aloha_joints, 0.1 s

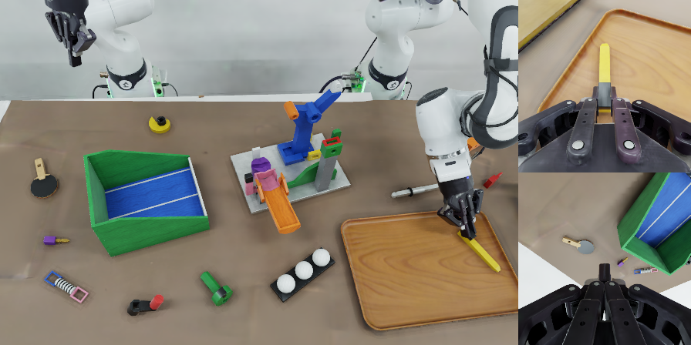R joints 27 -47 -10 -136 -20 97 -117, 350 -394 339, 19 -17 -97, 65 76 0, 0. L joints 6 10 -7 -133 107 161 -127, 594 485 33, 60 36 -72, 52 -85 0, 16. Camera 1030 -45 896, -58 3 -82, 2 100 2
[0.105, 0.171, -0.123, -2.330, 1.866, 2.817, -2.219, 0.18, 0.463, -0.812, -0.176, -2.370, -0.349, 1.692, -2.046, 0.00]

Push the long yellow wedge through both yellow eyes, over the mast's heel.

[0.105, 0.164, -0.121, -2.333, 1.856, 2.818, -2.204, 0.00, 0.463, -0.812, -0.176, -2.370, -0.349, 1.692, -2.046, 0.00]
